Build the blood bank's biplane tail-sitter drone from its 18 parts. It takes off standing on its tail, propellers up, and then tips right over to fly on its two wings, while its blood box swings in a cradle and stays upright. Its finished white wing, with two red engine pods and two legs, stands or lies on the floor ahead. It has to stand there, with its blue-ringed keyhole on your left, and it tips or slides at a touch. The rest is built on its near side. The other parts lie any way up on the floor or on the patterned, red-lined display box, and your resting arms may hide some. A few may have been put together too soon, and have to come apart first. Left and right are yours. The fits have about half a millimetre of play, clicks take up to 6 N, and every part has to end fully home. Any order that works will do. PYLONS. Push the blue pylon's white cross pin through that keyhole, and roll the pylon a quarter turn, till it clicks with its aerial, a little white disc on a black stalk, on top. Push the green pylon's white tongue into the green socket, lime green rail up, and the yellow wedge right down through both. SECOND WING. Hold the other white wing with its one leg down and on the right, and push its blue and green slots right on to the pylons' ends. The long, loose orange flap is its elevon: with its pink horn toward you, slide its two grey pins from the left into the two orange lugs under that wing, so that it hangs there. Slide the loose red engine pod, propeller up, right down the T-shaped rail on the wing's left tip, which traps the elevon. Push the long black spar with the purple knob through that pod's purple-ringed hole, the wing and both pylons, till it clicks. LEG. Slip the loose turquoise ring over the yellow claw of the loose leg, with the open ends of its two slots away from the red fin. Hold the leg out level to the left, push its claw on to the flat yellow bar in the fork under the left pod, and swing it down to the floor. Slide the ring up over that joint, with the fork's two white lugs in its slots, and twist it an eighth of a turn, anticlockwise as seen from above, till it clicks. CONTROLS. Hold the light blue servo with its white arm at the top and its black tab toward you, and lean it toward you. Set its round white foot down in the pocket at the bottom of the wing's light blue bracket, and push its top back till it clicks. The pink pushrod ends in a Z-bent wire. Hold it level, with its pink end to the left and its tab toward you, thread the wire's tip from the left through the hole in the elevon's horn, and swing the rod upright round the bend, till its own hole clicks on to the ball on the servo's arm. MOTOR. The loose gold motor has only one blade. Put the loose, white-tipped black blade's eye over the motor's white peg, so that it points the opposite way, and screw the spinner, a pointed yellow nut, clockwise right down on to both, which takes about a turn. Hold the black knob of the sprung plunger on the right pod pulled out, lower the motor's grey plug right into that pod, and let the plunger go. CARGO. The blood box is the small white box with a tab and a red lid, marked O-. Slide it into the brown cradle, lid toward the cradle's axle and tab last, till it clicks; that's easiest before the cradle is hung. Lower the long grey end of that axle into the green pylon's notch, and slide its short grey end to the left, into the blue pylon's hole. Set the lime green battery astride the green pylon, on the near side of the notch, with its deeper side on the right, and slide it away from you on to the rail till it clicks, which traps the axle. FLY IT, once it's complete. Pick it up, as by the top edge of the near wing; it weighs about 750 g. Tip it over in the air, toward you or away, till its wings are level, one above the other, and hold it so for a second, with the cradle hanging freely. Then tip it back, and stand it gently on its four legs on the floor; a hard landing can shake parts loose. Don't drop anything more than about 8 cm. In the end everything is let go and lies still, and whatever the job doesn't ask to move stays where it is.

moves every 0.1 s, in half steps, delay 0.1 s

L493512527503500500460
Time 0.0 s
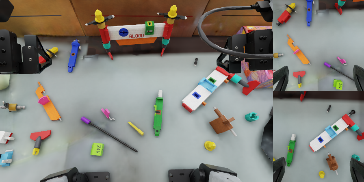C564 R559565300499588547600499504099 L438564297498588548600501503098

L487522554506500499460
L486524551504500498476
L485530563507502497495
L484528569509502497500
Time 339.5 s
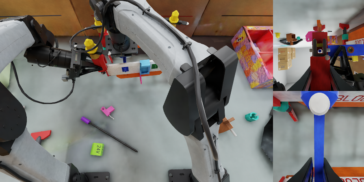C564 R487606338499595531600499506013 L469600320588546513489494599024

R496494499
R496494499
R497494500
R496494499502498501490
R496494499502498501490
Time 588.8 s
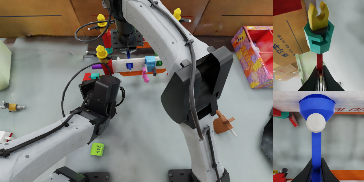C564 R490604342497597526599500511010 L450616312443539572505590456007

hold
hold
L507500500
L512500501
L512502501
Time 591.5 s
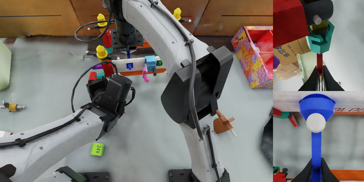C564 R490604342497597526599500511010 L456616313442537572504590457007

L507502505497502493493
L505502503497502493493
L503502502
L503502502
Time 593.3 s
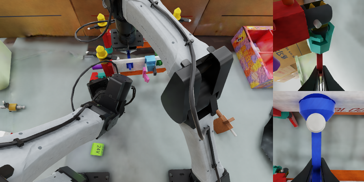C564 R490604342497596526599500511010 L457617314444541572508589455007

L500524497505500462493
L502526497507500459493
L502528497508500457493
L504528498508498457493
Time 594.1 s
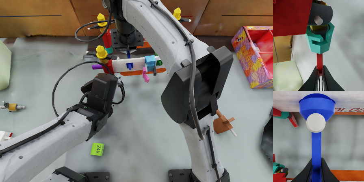C564 R490604342497596526599500511010 L457623314462557573540581458007

L510524500509500460493
L507518500508500471493
L510516500505500472493
L510518500506500470493
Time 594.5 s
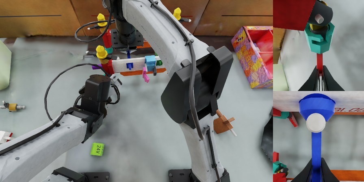C564 R490604342497596526599500511010 L458626314472561574554574460007

L508514499506500475493
L510514500507500473493
L510516500506500470493
L508514499507500476493
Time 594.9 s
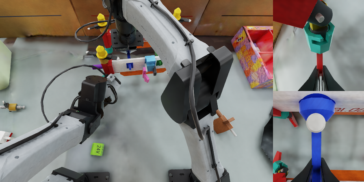C564 R490604342497596526599500511010 L459628314480563575563567461007

L506510499506500485493
L503506500506500492493
L502504501503500495493
hold
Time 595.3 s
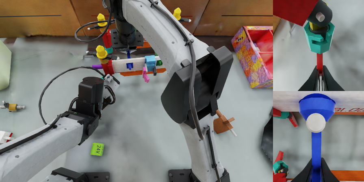C564 R490604342497596526599500511010 L460629314484563576568562462007

hold
hold
hold
hold
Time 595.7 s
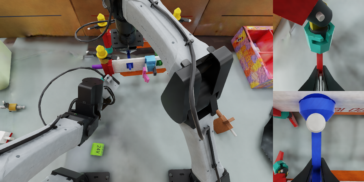C564 R490604342497596526599500511010 L460629314485563576569562462007

hold
hold
hold
L504504501502500490493
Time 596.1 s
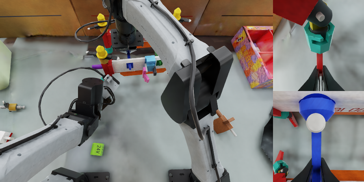C564 R490604342497596526599500511010 L460629314485562577569562463007

L509510501503498478493
L513514502505498469493
L515516503505498465493
L516516501506498463493
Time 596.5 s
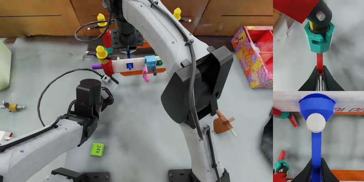C564 R490604342497596526599500511010 L461631314491562578575555464007

L519516501505498462493
L520514499503500461493
L520514499503500461493
L522512500503500461493
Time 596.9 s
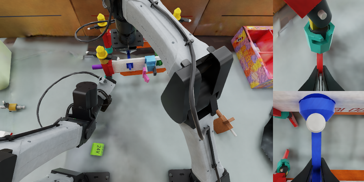C564 R490604342497597526599500511010 L463633314503560580585541466007

L522512500503500461493
L520510502505500462493
L522510500504502463493
L514506500501502474493
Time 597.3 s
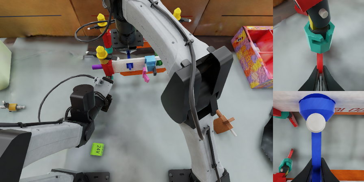C564 R490604342497597526599500511010 L466635315514557581591524467007

L516504499501502474493
L516504499502500472493
L513504499503500478493
L514504500503502475493
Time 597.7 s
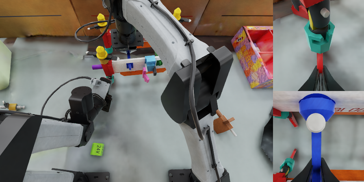C564 R490604342497596526599500511010 L469635315522553582594511467007

L516504501502502472493
L513502499502502480493
L508500499502500487493
L504500498
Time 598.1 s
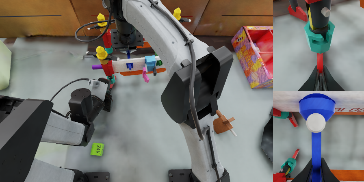C564 R490604342497596526599500511010 L471636315529549583594500467007

hold
hold
hold
hold
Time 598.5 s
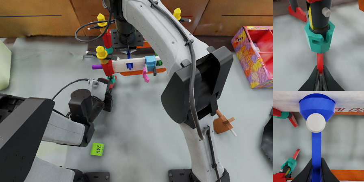C564 R490604342497597526599500511010 L471636315529548583595498468007

L500502497499500502540
L500502497499500502540
L500504497496500502529
L496510495493500503500
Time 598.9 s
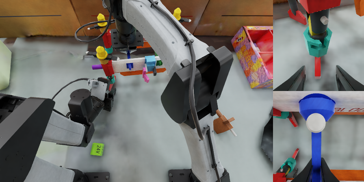C564 R490604342497597526599500511010 L471635316530546584594498467046

L496512495493498503500
L496512495493500503500
L497508498
L497506498
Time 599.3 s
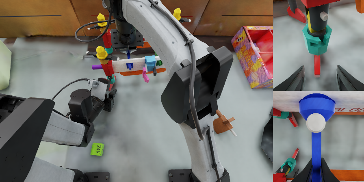C564 R490604342497597526599500511010 L471636315530548583594498467049

hold
hold
L498498503
L498498503
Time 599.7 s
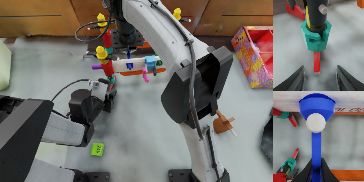C564 R490604342497597526599500511010 L471636315530549582594498466049

L498496503
L498496503
L498496503
L498498503
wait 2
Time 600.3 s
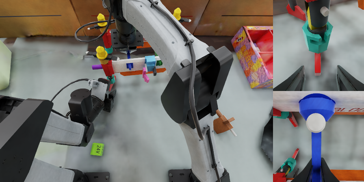C564 R490604342497597526599500511010 L471636315530549582594498467049

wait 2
L501490508508508499500
L504482515514518498500
L507474522521526495500
L515474520522532493500
L522472518525536493500
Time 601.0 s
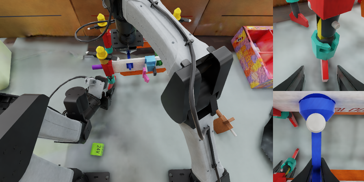C564 R490604342497597526599500511010 L469634318534544583593499462049

L526470516525538493500
L526468516526538494500
L526468516526538494500
L524478504518530495500
